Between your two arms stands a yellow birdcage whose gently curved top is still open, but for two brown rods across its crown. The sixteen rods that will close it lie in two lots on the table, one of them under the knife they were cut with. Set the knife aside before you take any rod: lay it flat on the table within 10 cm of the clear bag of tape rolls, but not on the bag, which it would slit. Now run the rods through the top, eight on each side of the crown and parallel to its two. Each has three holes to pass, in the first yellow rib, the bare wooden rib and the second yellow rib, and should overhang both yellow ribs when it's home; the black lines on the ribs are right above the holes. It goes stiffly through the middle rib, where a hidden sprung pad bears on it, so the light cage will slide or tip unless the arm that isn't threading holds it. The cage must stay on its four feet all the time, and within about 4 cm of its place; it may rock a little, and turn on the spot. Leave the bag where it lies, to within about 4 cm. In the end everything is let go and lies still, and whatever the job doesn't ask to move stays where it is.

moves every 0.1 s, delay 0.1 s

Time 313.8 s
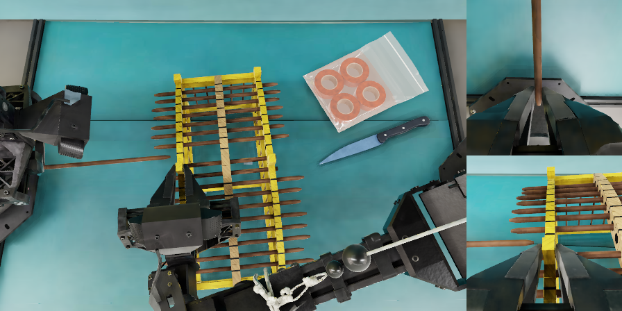C573 R482632285488531594599504511009 L431636286499600491509491401004

R501513499499500497491
R501514499499500497491
R501514500499501496491
R501513500499500496491
R501513500499500497491
R501514499499500497491
R501514499499500496491
R501513499499500497491
R501514499499500496491 L503500500
R502514499499501496491 L505500500
R501514500499500496491 L507500500
R501514500499500496491 L507501500
R501514500499500496491 L508501500
R501514499499500496491 L508501500
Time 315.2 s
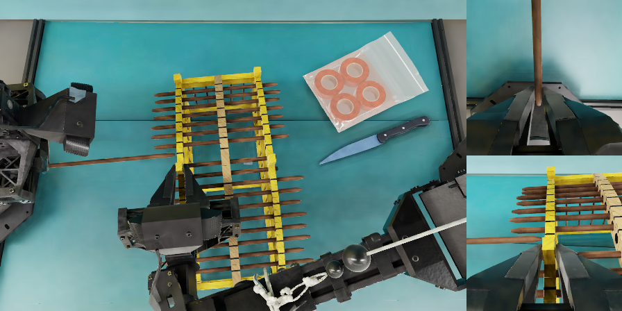C573 R482632285488531594599504511009 L433636286500600491509491401004

R501514500499500497491 L508501500
R501514500499500496491 L507501499
R501513500499500497491 L505501499
R501513499499500497491 L504501500
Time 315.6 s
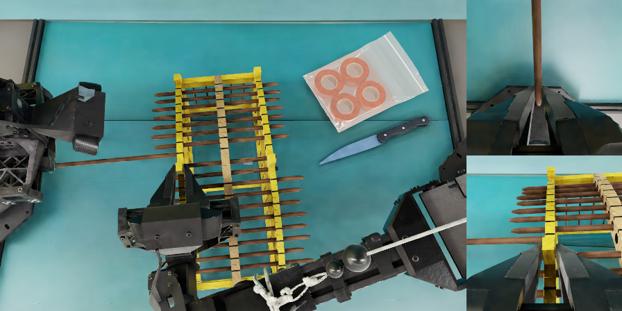C573 R482632285488531594599504511009 L435636287499600491509491401004

R501514499499500497491 L502501499
R501514500499500496491 L502501499
R501513500499501497491 L502501499
R501514500500500496491
R502514500499501496491
R501514499499500496491
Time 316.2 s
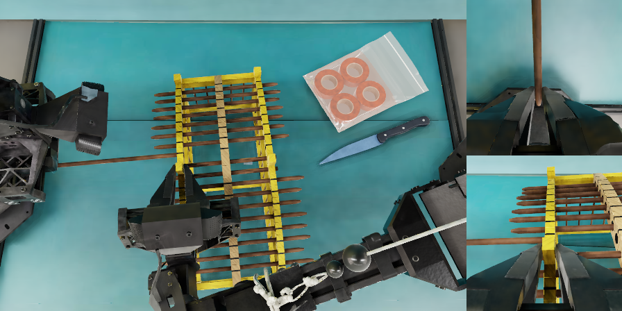C573 R482632285488531594599505511009 L436636287500600491509491401004

R501514500499500496491
R501514499499500496491
R501514500500501496491
R501513500499501497491
R501514500499500496491
R501514499499500496491
R501514500499500496491 L506500500
R501513500499500496491 L512500500
R501514500500501496491 L520501501500500499497
R501513500499500496491 L524500502
